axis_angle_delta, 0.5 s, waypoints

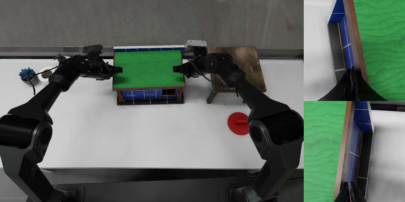R 457 -137 135, 43 29 -85, 15 -96 -25, 0. L 459 155 130, 42 -34 -84, -15 -94 30, 0. Camera 3 5 849, 42 -1 -91, -2 -100 0

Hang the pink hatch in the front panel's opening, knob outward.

right position: -0.1 -0.8 0.7; rotation: -0.56 -0.35 -0.75 1.4
left position: -0.2 0.5 1.0; rotation: -0.51 -0.52 0.68 1.6
